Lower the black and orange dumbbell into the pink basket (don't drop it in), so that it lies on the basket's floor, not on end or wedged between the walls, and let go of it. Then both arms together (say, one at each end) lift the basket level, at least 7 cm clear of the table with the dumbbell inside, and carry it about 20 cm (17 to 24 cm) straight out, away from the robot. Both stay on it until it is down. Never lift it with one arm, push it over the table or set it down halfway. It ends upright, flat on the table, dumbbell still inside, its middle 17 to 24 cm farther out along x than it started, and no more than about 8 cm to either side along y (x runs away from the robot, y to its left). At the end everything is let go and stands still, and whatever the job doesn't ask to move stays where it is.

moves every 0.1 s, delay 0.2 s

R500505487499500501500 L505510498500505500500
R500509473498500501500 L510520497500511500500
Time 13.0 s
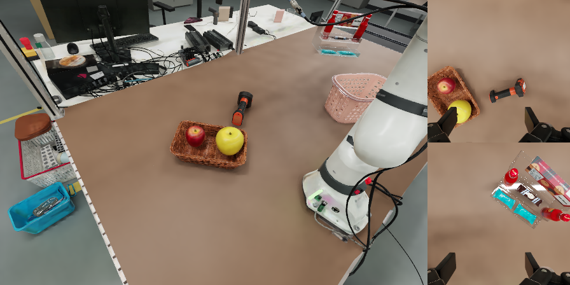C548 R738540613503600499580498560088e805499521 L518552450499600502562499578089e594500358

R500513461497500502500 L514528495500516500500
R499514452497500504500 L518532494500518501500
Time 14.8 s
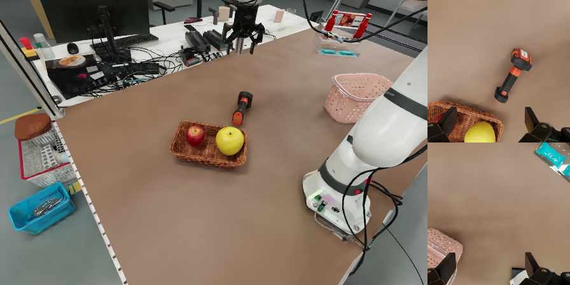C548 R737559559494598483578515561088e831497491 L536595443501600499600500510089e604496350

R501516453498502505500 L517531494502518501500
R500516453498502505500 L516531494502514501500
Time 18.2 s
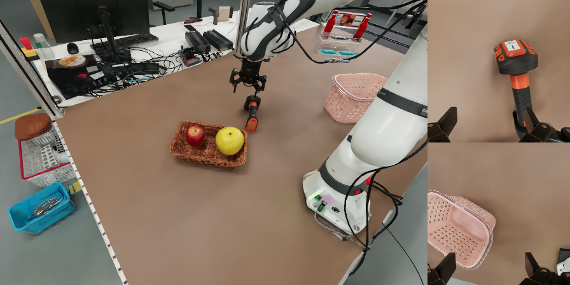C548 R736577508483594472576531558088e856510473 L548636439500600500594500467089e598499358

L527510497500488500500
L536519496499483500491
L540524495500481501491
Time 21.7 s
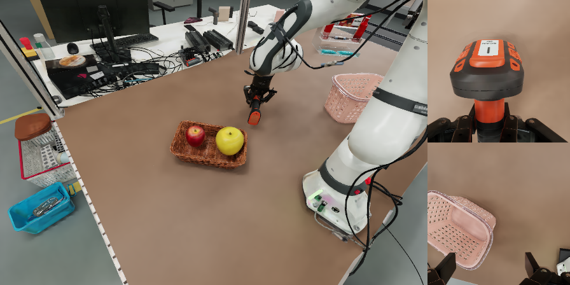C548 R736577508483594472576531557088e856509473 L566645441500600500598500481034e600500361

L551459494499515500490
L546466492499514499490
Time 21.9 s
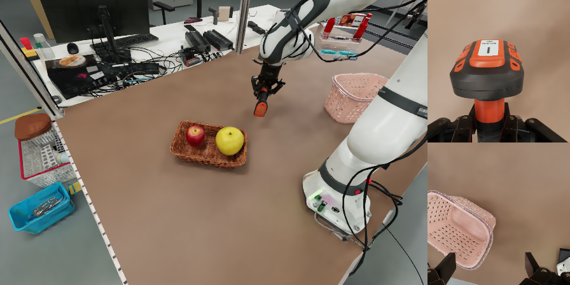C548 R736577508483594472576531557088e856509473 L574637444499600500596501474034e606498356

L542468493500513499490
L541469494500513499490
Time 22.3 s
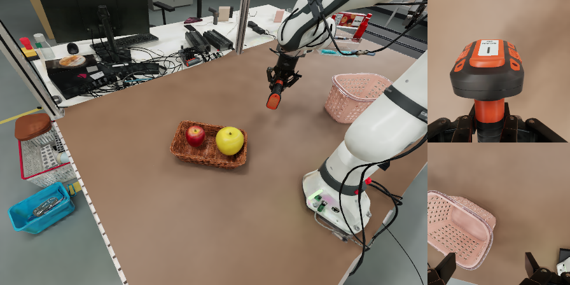C548 R736577508483594472576531557088e856509473 L589628446499600500592501460034e614496349

L543467496499513499490
L542466497499513499490
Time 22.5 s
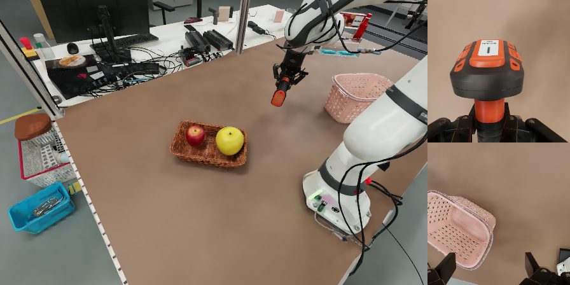C548 R736577508483594472576531557088e856509473 L594626446499600500590501456034e616495347

L541466499500513499490
L542466501500513499490
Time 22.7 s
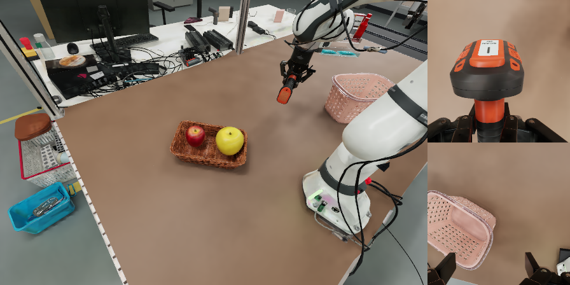C548 R736577508483594472576531557088e856509473 L600622446499600500587501450034e618495344

L543467501500513499490
L544469501499513499490
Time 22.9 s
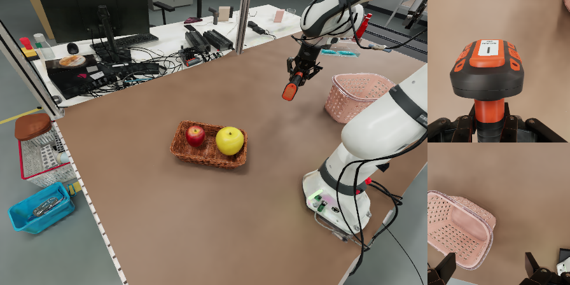C548 R736577508483594472576531557088e856509473 L606618447499600500584501445034e620495342

L544471501499514498490
L545474501499514498490
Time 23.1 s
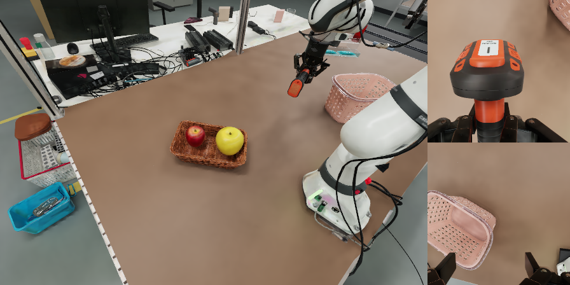C548 R736577508483594472576531557088e856509473 L612615448498600501580502440034e622495340

L546476502499514498490
L547480502499514498490
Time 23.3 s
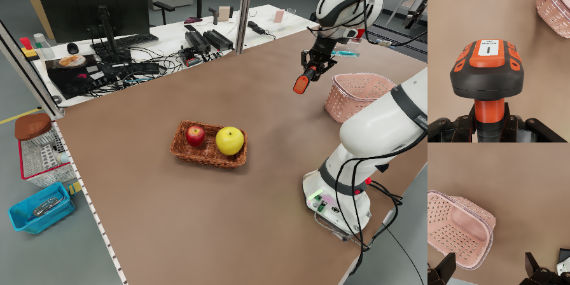C548 R736577508483594472576531557088e856509473 L620611449498600501575502434034e623495339

L549482503499514498490
L549486503498514498490
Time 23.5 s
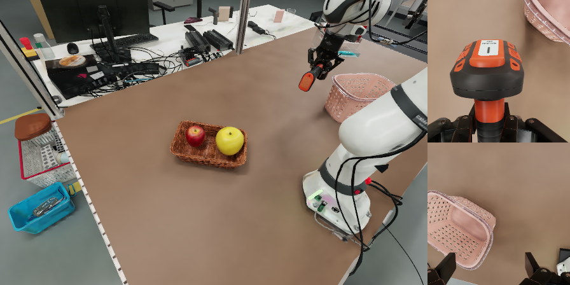C548 R736577508483594472576531557088e856509473 L627609450498600501571502429034e623495339

L549490504498513498490
L549494505498513498490
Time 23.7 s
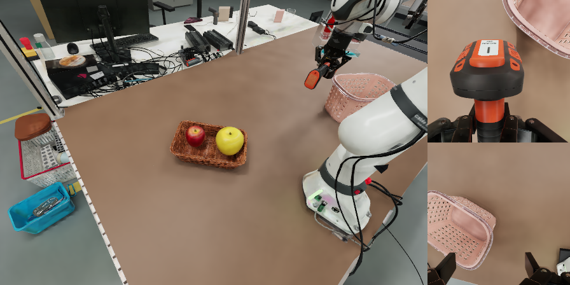C548 R736577508483594472576531557088e856509473 L634608451498600502566503425034e624495339

L549497506497513498490
L549498507497514498490
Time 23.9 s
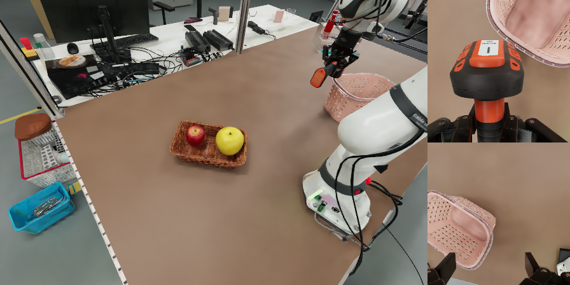C548 R736577508483594472576531557088e856509473 L640607452498600502563503422034e624495340

L548498508497514499490
L547498509498514499490
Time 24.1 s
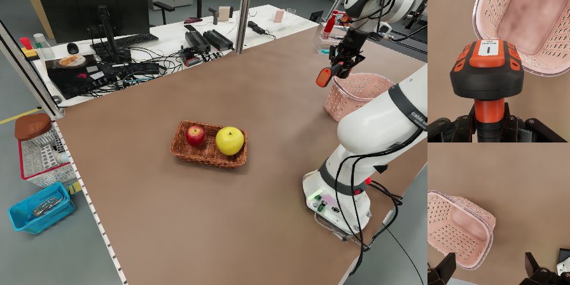C548 R736577508483594472576531558088e856509473 L649608453499600502556502417034e624496343

L547498509498513500490
L547498509498513500490
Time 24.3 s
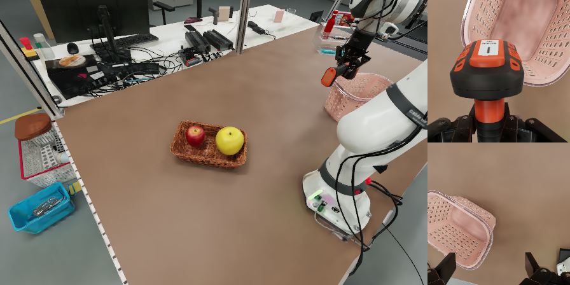C548 R736577508483594472576531558088e856509473 L654608453500600502552502414034e623496345

L548498510498512500490
L549498510498512500490
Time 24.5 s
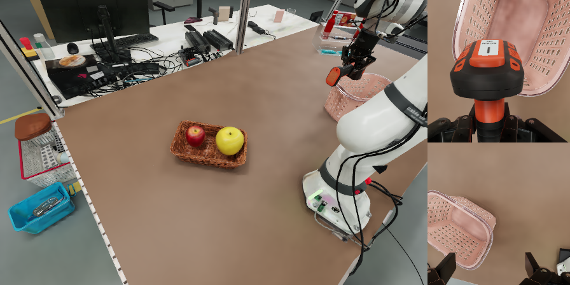C548 R736577508483594472576531558088e856509473 L661608454499600502546502411034e623496348

L549498510497512499490
L548498509497512499490
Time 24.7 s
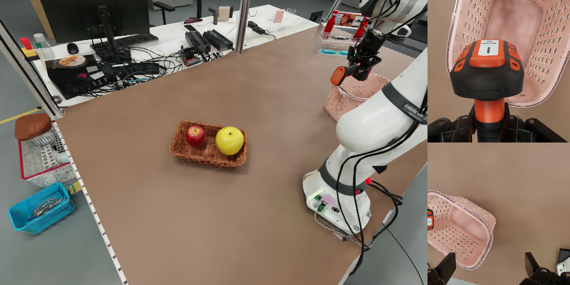C548 R736577508483594472576531558088e856509473 L670609456499600502538503408034e623497353

L548497509497511500490
L534496507497508500490
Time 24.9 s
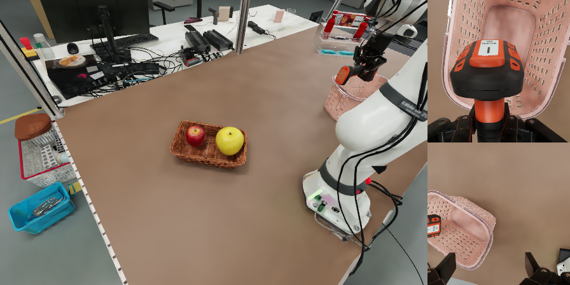C548 R736577508483594472576531558088e856509473 L677609457500600502533502406034e622498358

L531496506497507500490
L528496506497507500490
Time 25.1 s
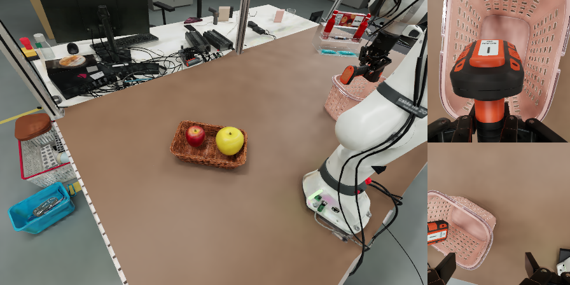C548 R736577508483594472576531558088e856509473 L682609458500600502529502404034e622499361

L527495506498507500490
L522494504498505500490
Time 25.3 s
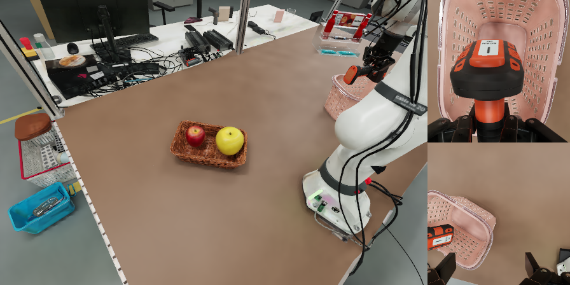C548 R736577508483594472576531558088e856509473 L685610459500600502526502403034e622500365

L519494503498504500490
L516494502498504501490
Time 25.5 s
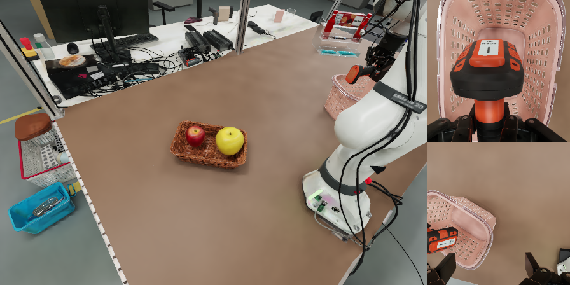C548 R736577508483594472576531558088e856509473 L690610460500600501522501403034e622502368

L515493502498504501490
L514493501498504501490
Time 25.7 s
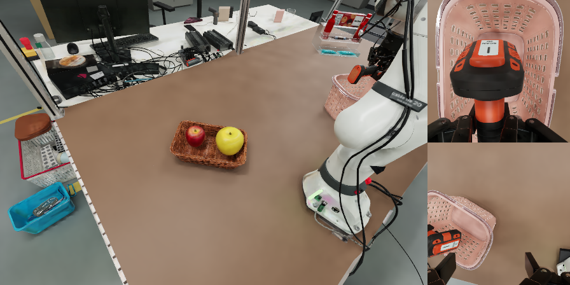C548 R736577508483594472576531558088e856509473 L691610460500600501521501402034e622502370

L513493501498503501490
L512493501498503501490
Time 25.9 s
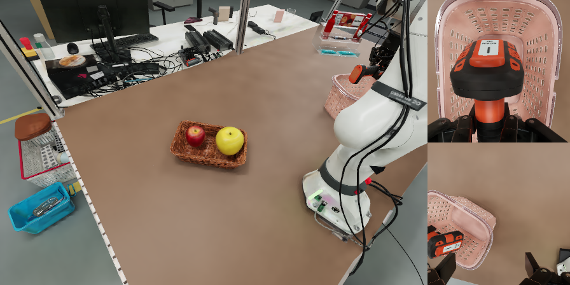C548 R736577508483594472576531558088e856509473 L694610461500600501519501402034e623503371

L511493500499503500490
L510493500
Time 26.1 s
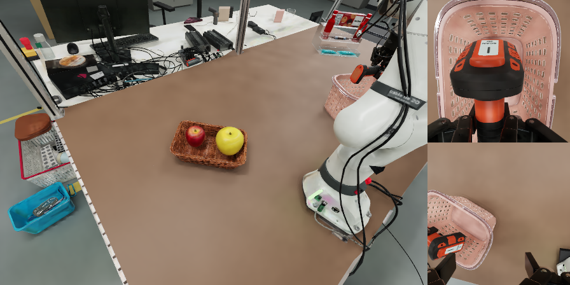C548 R736577508483594472576531558088e856509473 L696611461500600501518501402034e623504373

L507492500
L505492500
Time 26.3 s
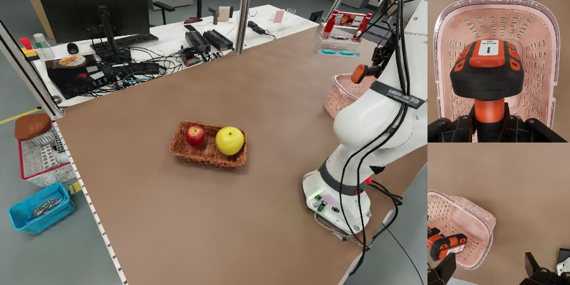C548 R736577508483594472576531558088e856509473 L697611461500600501517501401034e623504373

L503492500
L502492499
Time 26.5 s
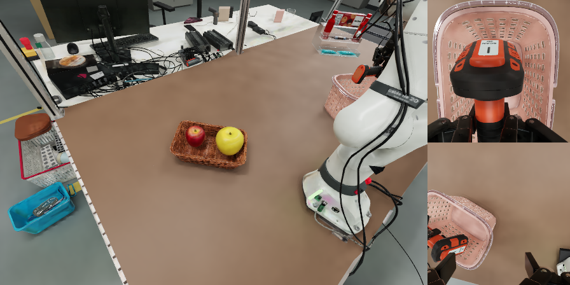C548 R736577508483594472576531558088e856509473 L697611461501600501517501401034e623504374

L502492499
L501493498
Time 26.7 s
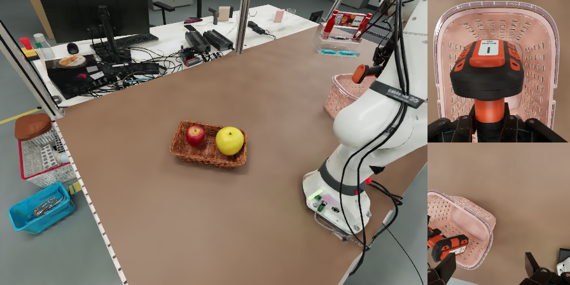C548 R736577508483594472576531558088e856509473 L697610461501600501516501401034e623504374

L500495499
L499498499
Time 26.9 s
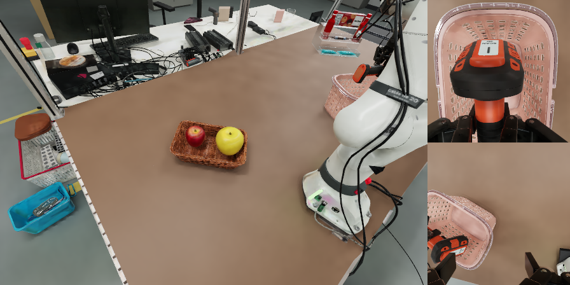C548 R736577508483594472576531558088e856509473 L698609461500600501516501401034e623504374

L498500500
L498501500
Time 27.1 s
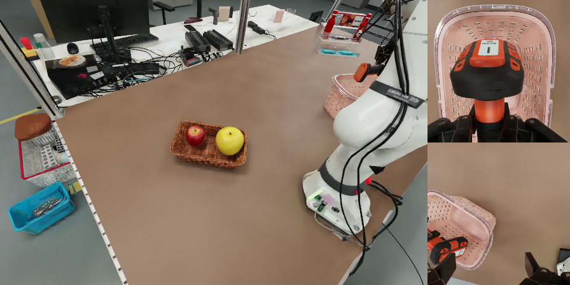C548 R736577508483594472576531558088e856509473 L698609461500600500516500401034e623504374

hold
hold
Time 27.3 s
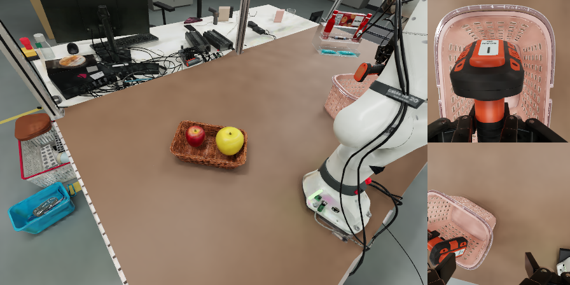C548 R736577508483594472576531558088e856509473 L698609461500600500516500401034e623504374

hold
hold
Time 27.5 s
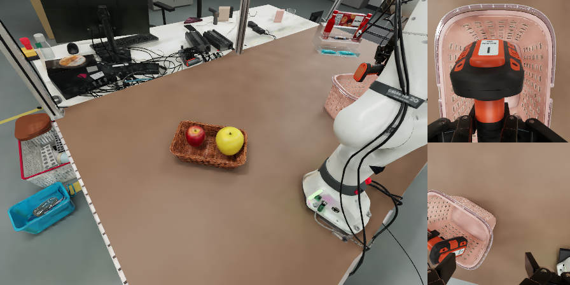C548 R736577508483594472576531558088e856509473 L698609461500600500516500401034e623504374

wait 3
L500513500
L500526500
L500538499
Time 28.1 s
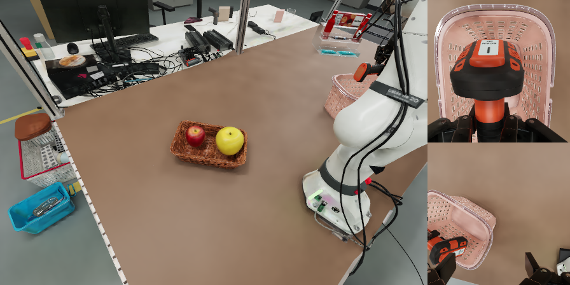C548 R736577508483594472576531558088e856509473 L698609461500600500516500401034e623505374

L502546499
L503548500
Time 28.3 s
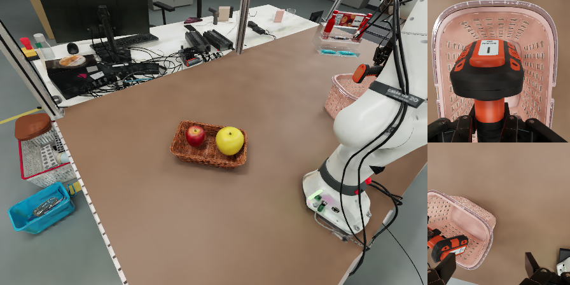C548 R736577508483594472576531558088e856509474 L697613461499600500516500401034e623506376

L503548501
L503546501
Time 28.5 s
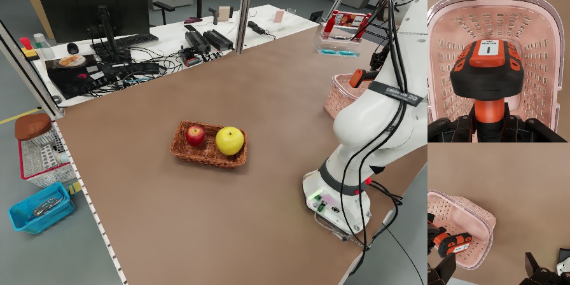C548 R736577508483594472576531558088e856509474 L697622461499600499516499401034e622508380

L503545501
L503545501
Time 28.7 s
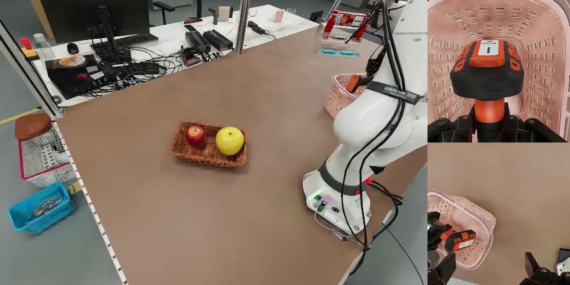C548 R736577508483594472576531558088e856509474 L697627461499600499516499401034e622510382

L503545500
L503545500
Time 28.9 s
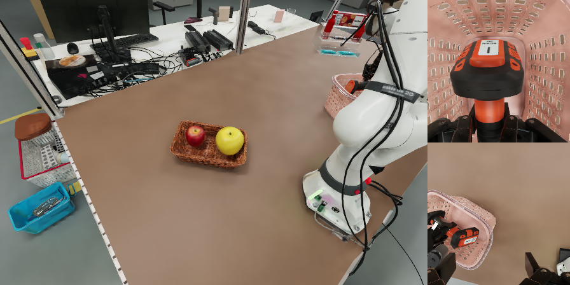C548 R736577508483594472576531558088e856509474 L697635461500600499516499401034e622512386

L503541500
L503532500
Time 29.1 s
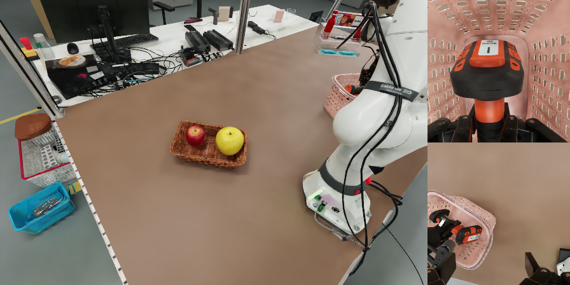C548 R736577508483594472576531558088e856509474 L697641461500600499516499401034e623515389

L503527500
L503522501
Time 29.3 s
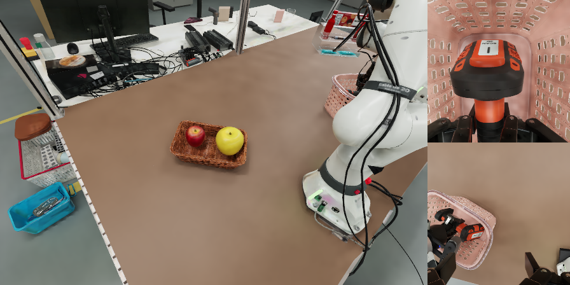C548 R736577508483594472576531558088e856509474 L697646461500600498516498401034e623517392

L503519501
L503517501
